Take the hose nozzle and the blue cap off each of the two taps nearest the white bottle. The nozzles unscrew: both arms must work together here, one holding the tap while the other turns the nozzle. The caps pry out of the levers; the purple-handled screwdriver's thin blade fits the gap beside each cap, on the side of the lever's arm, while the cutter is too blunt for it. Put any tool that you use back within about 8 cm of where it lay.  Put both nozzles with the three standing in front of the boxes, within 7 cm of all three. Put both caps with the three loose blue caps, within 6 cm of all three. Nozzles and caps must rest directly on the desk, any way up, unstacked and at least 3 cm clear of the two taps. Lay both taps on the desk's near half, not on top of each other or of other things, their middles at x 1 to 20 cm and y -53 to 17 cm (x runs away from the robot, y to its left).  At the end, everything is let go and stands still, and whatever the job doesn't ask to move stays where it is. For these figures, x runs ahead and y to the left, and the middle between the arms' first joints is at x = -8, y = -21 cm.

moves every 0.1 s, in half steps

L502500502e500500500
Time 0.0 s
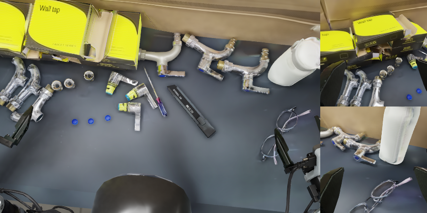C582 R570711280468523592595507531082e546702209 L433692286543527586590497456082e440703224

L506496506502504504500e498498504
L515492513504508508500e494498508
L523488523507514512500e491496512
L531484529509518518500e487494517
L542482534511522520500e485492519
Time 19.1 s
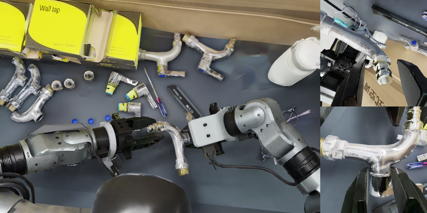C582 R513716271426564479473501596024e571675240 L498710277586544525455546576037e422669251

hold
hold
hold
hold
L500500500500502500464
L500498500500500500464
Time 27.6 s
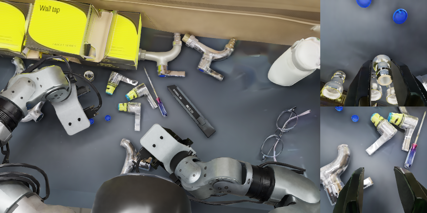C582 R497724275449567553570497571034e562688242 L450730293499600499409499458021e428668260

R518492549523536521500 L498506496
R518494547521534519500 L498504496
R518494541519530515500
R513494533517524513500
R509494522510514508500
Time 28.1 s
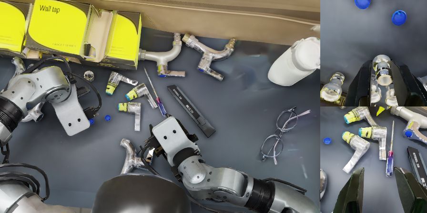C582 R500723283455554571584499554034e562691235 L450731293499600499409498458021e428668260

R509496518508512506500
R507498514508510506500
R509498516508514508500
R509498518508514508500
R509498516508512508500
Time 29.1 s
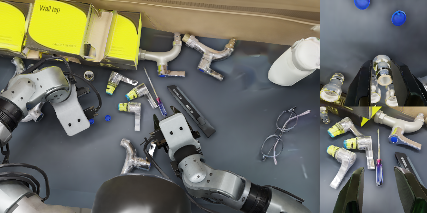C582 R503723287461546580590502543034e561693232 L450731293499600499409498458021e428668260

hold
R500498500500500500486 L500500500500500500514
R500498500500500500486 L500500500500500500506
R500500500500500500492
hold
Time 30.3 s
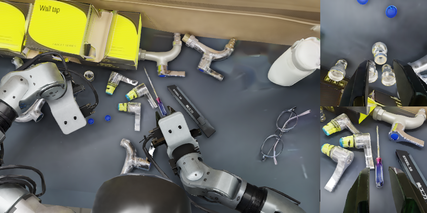C582 R502727289463546581591502541021e559695231 L449723293498600499409498458027e426664258

R500534508 L535450470489480486500
R498532506 L548464458487468481500
R500526504 L558482451485464479500
R498518502 L560496445483460479500
R498514500 L558498445483460479500
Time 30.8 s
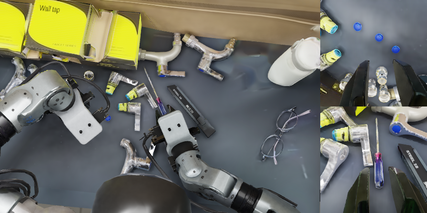C582 R502732290463546581591502540021e558696231 L459718283512599489422502437027e424662255

R498510500 L558498447485458479500
R500508500 L558498447485460479500
R500506498 L556498446483460479500
R498504498 L556500446483460479500
L552500450483462481500
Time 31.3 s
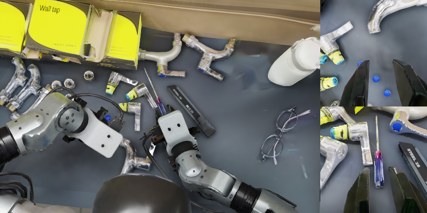C582 R502733290463546581591502540021e557696231 L471719271532593484445504417027e422662253

L544500456485466485500
L534498462487472487500
L523498475492484492500
L519498479494488494500
L517500481496488494500
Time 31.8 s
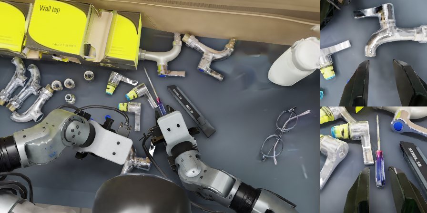C582 R502734290463546581591502541021e557697231 L477719265541590484461502408027e422663252

L519500479494490492500
L517500481494492494500
L515498483494492494500
L513498483496492494500
L513500483496492494500
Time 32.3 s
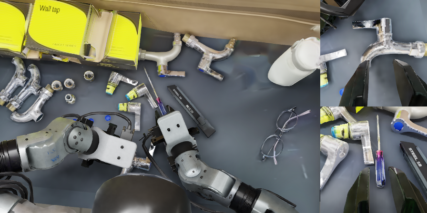C582 R502734290463546581591502541021e557697231 L480719262546587484467500406027e422664252

L511500483496492496500
L507500488496496498500
L506498490
L504498494
L504498494
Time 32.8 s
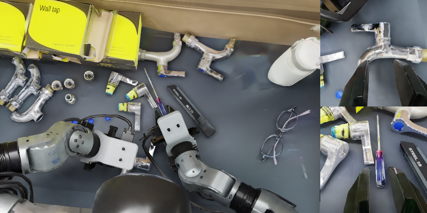C582 R502734290463546581591502541021e557697231 L481719261547587485470499405027e422664252

L504498494
L504498494
hold
hold
hold
hold
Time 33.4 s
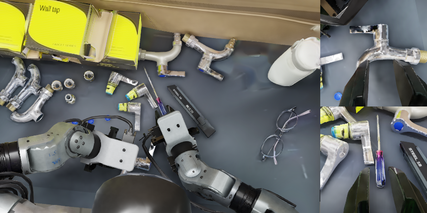C582 R502734290463546581591502541021e557697231 L481719260548586484470499405027e422664252

R500500500500502500480 L500500500500500500512
R500500500500502500480 L500500500500500500512
R502500500500502500491 L500500500500500500506
R502500500500502498491
R502500500500500498491
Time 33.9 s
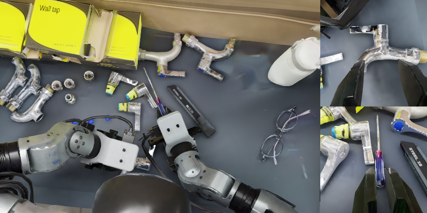C582 R502734290464546581592502540010e557696231 L481719260548586484470499405038e422664252

hold
R502470496
R504442492
R509430484500490502491
R515436477498480502491
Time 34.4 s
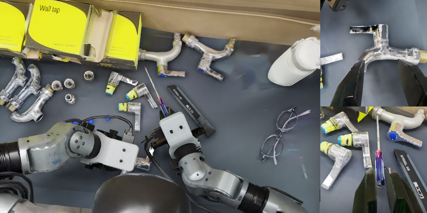C582 R504726288462547580590500543010e562693231 L482719260548586484470499405038e422664252

R521462473498468502491
R517478471498460504491
R521488475500458504491
R521488477502456504491
R523490477502456504491 L520512493503496514500
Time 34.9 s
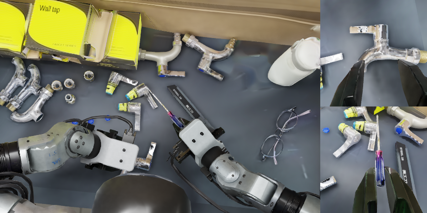C582 R510723281440549563573501569010e573680228 L482719261547587485470499405038e423665253

R527494477500458502491 L539524484507494528500
R529494479502458502491 L537538480505494532500
R531494479502458502491 L509550488505492532500
R533496479502458500491 L498546500505492520500e537524522
R535496478502458500491 L496538502502496510500e516506509
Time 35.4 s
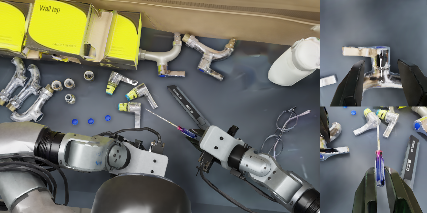C582 R516723274422549539546503589010e577671227 L491726257534593489472499404038e437677265

R535498478502458500491 L494528500
R537496480502458500491 L498522500
R539496480502458498491 L500514504
R543496480502458498491 L502510502
R543498478502460498491 L502506500
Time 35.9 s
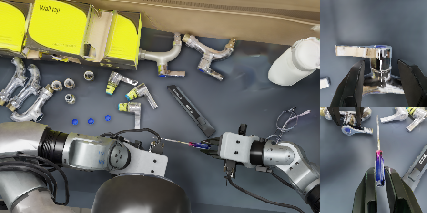C582 R523723267413549510514504599010e577670228 L490730257533594489473498404038e437677265

R543498480504460498491
R537506480504460498491
R531514485502464498491
R524514491502476498491
R514516499502490496491 Le502490506
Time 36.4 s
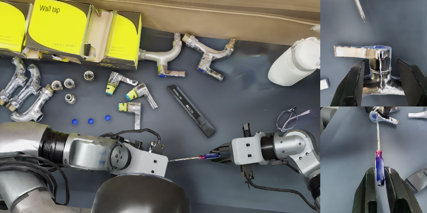C582 R528725262414549487487503599010e575674231 L490730257533594489473498404038e437677265

R506514506 Le502488506
R502514508
R502512510 L496502496
R502512510
R501512512
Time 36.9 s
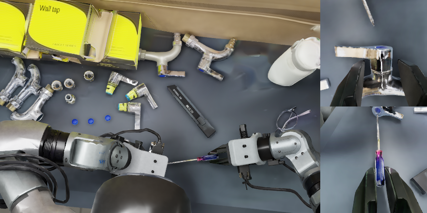C582 R527729262414549485485504599010e574677232 L490731257533594489473498404038e437676266

R501512512
R503508512
R506502510
R506498510
R506498510
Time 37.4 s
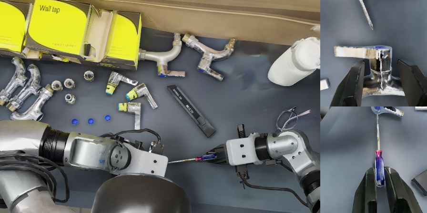C582 R526730262414550485485503599010e573678232 L490730257533594489473498404038e437676266

R506498510
R506498510
R504496508
R502496506
R502496506
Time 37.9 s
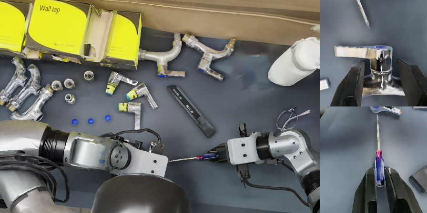C582 R527730263414550486486503599010e573678232 L490730257533594489473498404038e437676266

R500498504
hold
hold
hold
L500500500500500500462
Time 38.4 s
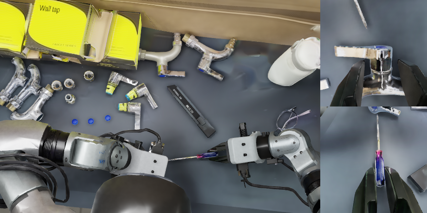C582 R527730263414550487486503599010e573678232 L490730257533594489473499404030e437676266

L500500500500500500462
L500500500500500500477
L500500500500500500477
L500500500500500500477
R494500498
R488502497
R484502495
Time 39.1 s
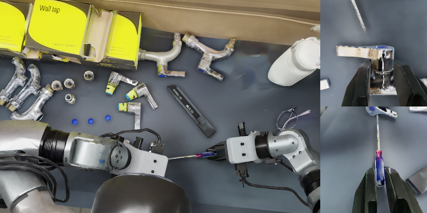C582 R526730264414549488487501599010e573678232 L490730257533594489473499404024e437676266

R486506491
R486506491
R486508491
R488508491
R492506492
